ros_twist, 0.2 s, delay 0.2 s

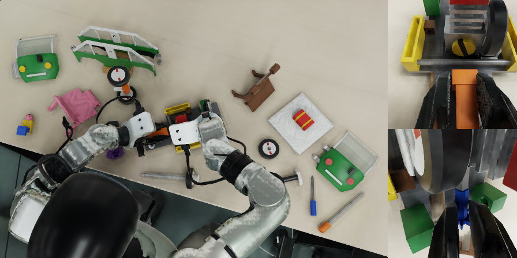R 352 -46 36, 44 21 -87, 69 55 48, 12. L 286 41 28, 54 -68 -50, -79 -62 -1, 22. Camera 55 -128 928, 28 11 -95, 36 -93 0

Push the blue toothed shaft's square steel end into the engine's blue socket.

right_twist: {linear: {x: -0.002, y: 0.002, z: -0.003}, angular: {x: 0.00, y: 0.00, z: 0.00}}
right_gripper: {position: 0.000}
left_twist: {linear: {x: 0.000, y: 0.000, z: 0.000}, angular: {x: 0.00, y: 0.00, z: 0.00}}
left_gripper: {position: 0.000}
